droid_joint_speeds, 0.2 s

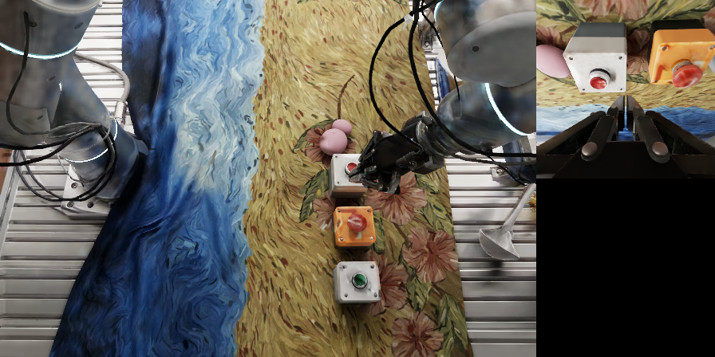R joints 0 -39 5 84 -1 4 3, 520 -68 125, -48 -1 -88, 0 -100 1, 0. Camera 366 -352 842, -2 37 -93, 100 1 -2

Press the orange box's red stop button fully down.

[-0.05, 0.00, -0.02, -0.01, -0.02, -0.01, -0.07, 1.00]
